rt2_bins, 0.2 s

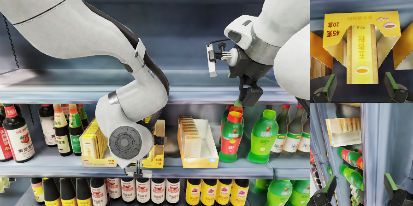R 441 -200 352, 64 0 -77, 77 -1 64, 86. L 537 62 121, 84 -8 -53, 9 100 -1, 86. Camera -74 27 520, 93 1 -37, 1 -100 0

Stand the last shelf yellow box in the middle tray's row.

0 128 128 128 128 128 128 0 101 130 146 128 128 128 0
